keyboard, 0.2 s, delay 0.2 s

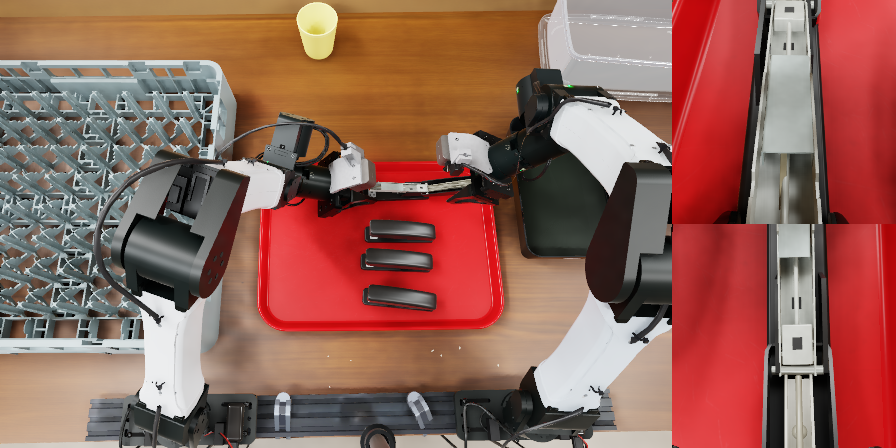R 198 723 304, -57 82 -5, -1 5 100, 58. L 59 769 308, 87 49 3, 4 0 -100, 29. Camera 785, 0 95 31, 100 0 0

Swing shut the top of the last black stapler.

R> d13 f4 L> d1 x29
